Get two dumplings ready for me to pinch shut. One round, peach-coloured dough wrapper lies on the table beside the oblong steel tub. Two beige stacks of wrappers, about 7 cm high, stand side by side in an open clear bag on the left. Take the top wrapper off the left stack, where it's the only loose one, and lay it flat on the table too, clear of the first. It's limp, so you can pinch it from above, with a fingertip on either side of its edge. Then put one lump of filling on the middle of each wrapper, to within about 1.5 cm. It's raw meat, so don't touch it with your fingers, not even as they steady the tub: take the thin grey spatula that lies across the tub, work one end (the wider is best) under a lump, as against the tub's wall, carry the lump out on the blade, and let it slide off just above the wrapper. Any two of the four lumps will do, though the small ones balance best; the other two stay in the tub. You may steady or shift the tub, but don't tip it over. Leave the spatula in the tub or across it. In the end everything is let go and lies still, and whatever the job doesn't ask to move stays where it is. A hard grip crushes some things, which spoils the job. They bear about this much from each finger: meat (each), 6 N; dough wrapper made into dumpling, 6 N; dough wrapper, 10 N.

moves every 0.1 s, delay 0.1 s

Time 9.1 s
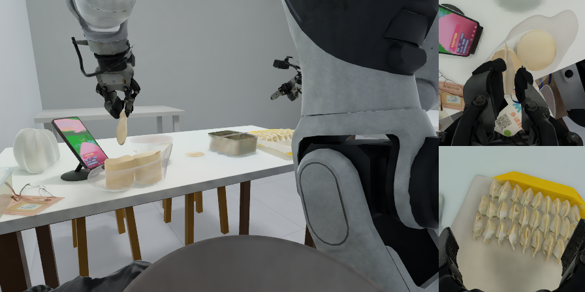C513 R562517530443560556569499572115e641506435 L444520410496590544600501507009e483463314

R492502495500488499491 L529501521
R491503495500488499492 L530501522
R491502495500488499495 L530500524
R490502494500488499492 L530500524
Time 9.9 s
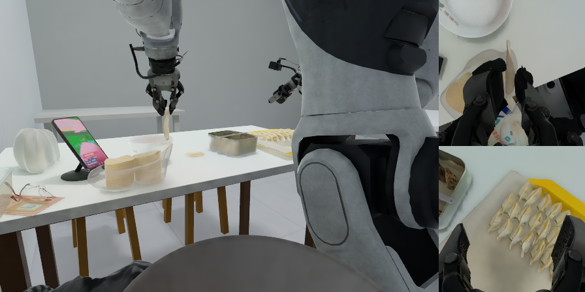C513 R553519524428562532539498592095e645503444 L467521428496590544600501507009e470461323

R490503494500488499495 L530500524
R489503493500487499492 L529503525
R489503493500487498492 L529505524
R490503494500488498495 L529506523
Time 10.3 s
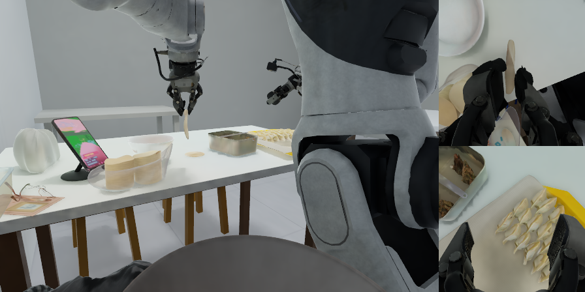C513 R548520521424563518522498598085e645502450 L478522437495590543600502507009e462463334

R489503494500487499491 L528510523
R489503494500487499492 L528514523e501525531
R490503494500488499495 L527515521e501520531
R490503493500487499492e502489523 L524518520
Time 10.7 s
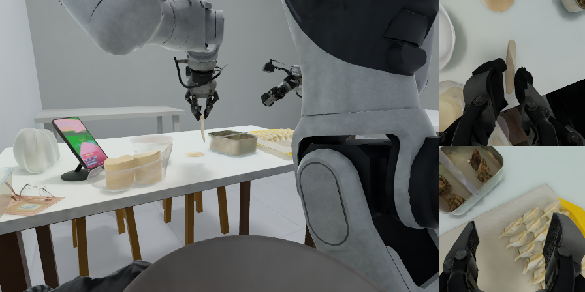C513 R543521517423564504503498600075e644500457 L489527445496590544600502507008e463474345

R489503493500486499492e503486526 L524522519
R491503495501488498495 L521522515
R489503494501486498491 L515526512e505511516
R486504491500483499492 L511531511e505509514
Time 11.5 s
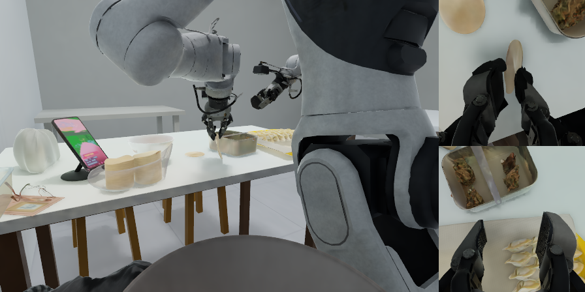C513 R533523509429565474464498593056e641489475 L499545455496589545600502506008e468484356

R487504493501481497491 L490529496
R497506500502488496495e496446540 L493517497
R497506501502488497492e485444535 L492514498
R494505498502487497492 L492513500
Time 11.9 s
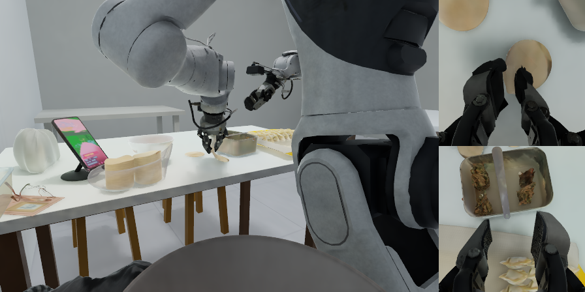C513 R528524504436565458445500584044e638470491 L495555454496590544600502506008e470485354

R494504499503488497495 L492513498
R494503499503489497492e467455517 L495509499
R495504498501490498493 L496506499
R495503499502491498495 L497504500
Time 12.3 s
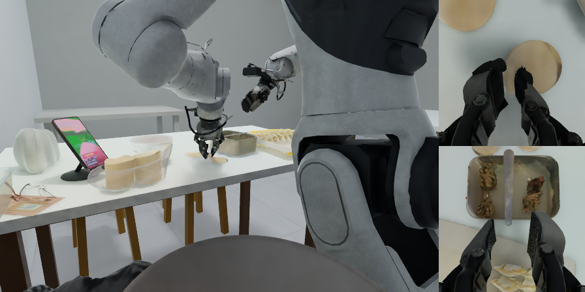C513 R524525502445566449432500574035e627452500 L493559454496590544600502506008e470485354

R496503500502493498500 L498504500
R497502498501494499500e477482501 L498503500
R497502498501494499500e477484500 L498503499
R497503499501494498500 L498503499
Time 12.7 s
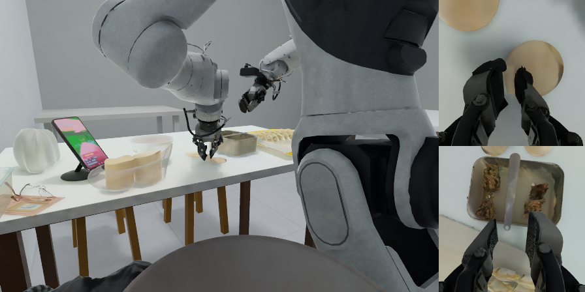C513 R523526500450566444425500567032e617444501 L492560454496590544600502506008e470485354

R495502498501494499500 L498503499
R497502499501496499500 L498502500
Re491494499
hold
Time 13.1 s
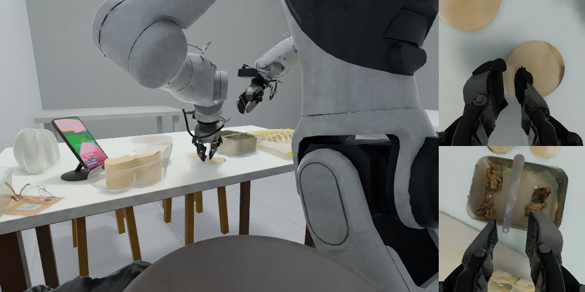C513 R521527499455567442421501562032e610441501 L491561454496590544600502506008e470485354

hold
hold
hold
hold
R496509494500504500500 L500499500500500500510
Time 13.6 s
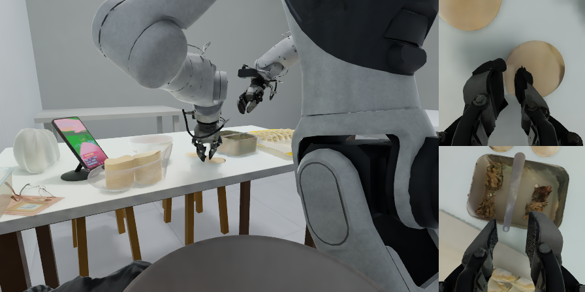C513 R521527500456568442421501561032e609440501 L491561454496590544600502506008e470485354

R492519489501507499500 L500499500500500500510
R493528482500508498500 L500495500500500500513
R492531480500509498500 L501491500500500500507
R492532478500509498500e494507498 L500489500
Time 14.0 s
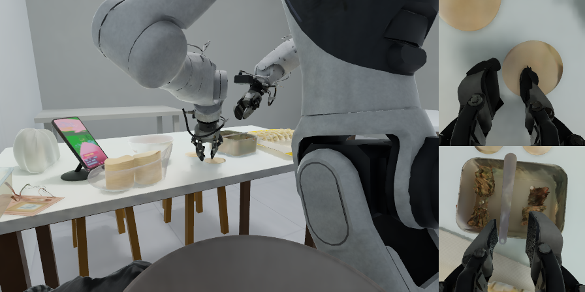C513 R517534497449569448428500570032e609442500 L491560454496590544600501506021e470484353

R496529483500505498500e491509497 L497478499503503500500
R501527490 L495467498507506499500
R501520497 L495471498507505499500
R501514498 L493473496507506499500
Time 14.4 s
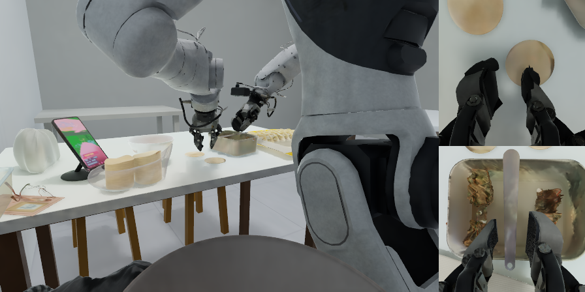C513 R515544492447570452433501574032e606446500 L490550454499587549600500501022e466480350

R501510499 L492468496509509498500
R501509500 L488466496509509499500
R501505499500500500495 L482470498508508499519
R501503499500500500495 L477473500509508499519
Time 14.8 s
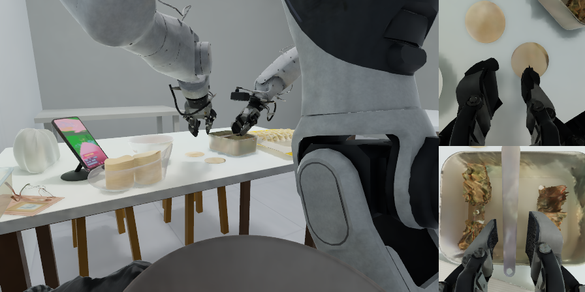C513 R515548492447570452433501574031e605449499 L487538453509580559599497489026e461469343

R501501499500500500490 L474476501509507500513
R502501499500500500490 L471480500507507500525
R502501499500500499490 L468481501507507499523
R502501500500500499490 L464481502508506499514
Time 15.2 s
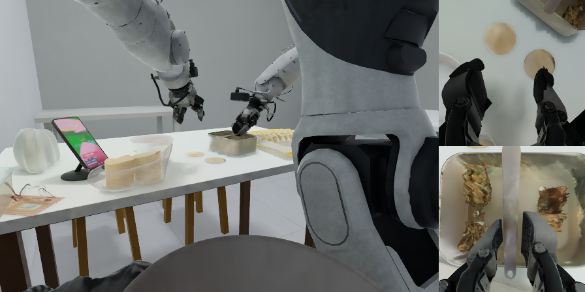C513 R515548491447570452433501574019e605449499 L478527455519571568597497477056e456457338

R501501501500500500492 L476490500504504500500
R500500500500500500493e496495500 L476490500504504500523e499492498
R501501500500500500495e495495500 L474484503507506499523
R500501500501500500495 L464481504508506500515
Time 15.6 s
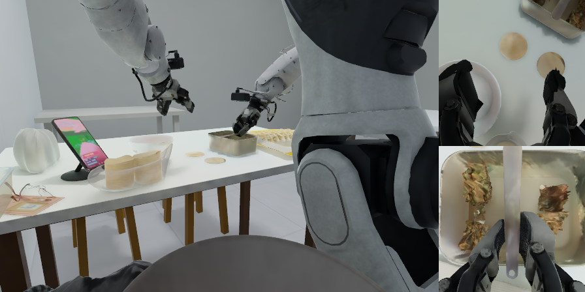C513 R515548492447570452433501575016e605448499 L469521456526564572595497468077e454450337

R500500500500500500505 L476489501504504500500
L475487503505504500523
L473482504507506499523
L464480505509506499514
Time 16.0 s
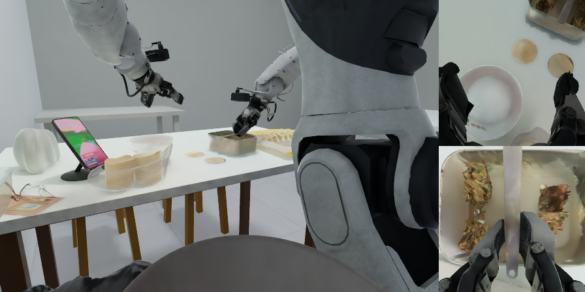C513 R515548491447570452433501574016e604448499 L459515456534557575592499460100e454449338

L476487504506504500500
R500494499500501500500 L479489504504502500512
R501488499500503500500 L480485504506505499512
R503486498500509500500 L483490503504503500508
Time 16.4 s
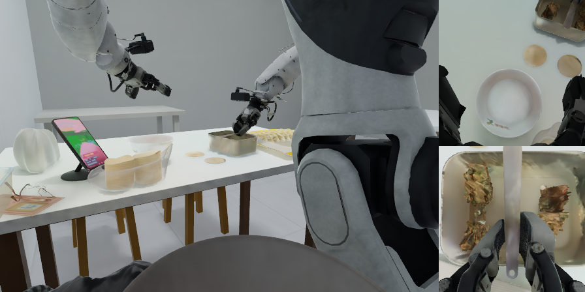C513 R515547491447570453434501575016e605446499 L450509458540550577588501453115e454452340

R505488498500514500500 L491497502e496494504
R507488493499516500500 Le496489501
R507488493499517500500 L499501499
R506488493499516500500
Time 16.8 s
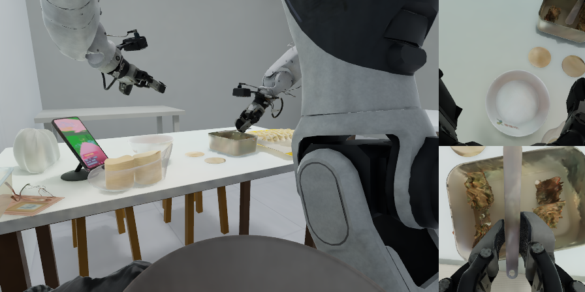C513 R517544491439571465451501587016e613441501 L447507458541548577588502452119e453452342

R505490494500514500500
R503492495500510500500
R503493495499508500500
R503493497499509501500 Le497491501
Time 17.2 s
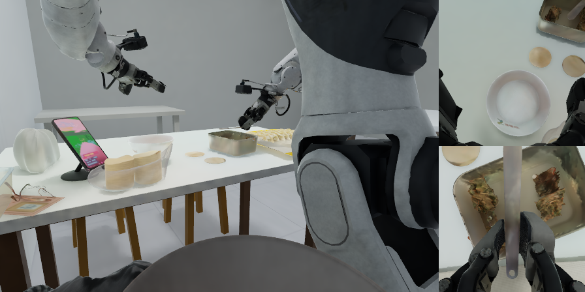C513 R520541489434572477468501595016e620439502 L447507458541548577588502452119e453452342

R503493497500509501500 Le496490501
R502494497500506500500
R501494497499506500500e510503500
R502494498500508501500e512504499
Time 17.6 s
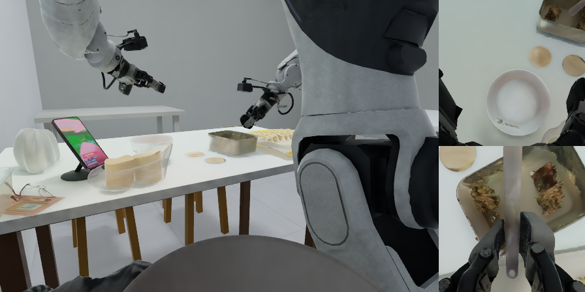C513 R521539489432572485479501598016e623439502 L447507458541549577588503452119e452450342

R502496497499505501500
R500498496
R499498500
hold
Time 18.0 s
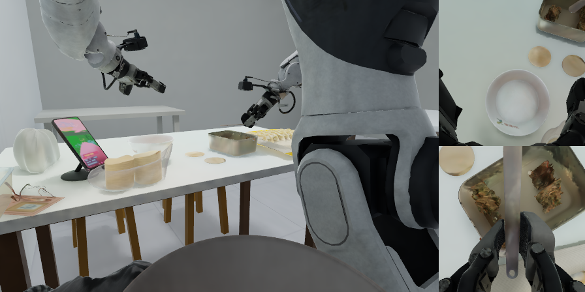C513 R522538488431572488484501599016e626440502 L447507458541549577588502452119e452450342

hold
hold
R500499500500504499500
R500499499499508497500
R500498495497513495500
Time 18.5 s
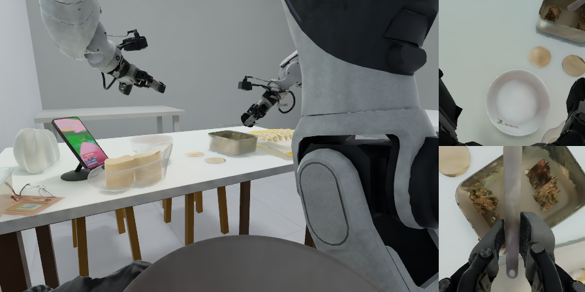C513 R522538489432572491488501599016e626440502 L447507458541549577588502452119e452449342

R500497494497517494500
R499496490497517494500
R499497489496517495500
R499497490496517495500e494513499
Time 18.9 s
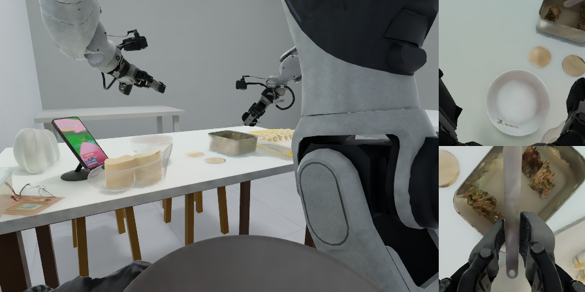C513 R523538488438578505514505599016e624441502 L447507458541549577588502452119e452449342

R500498491497517494500
R499497490496517494500
R498497489496517494500
R498497491497517494500
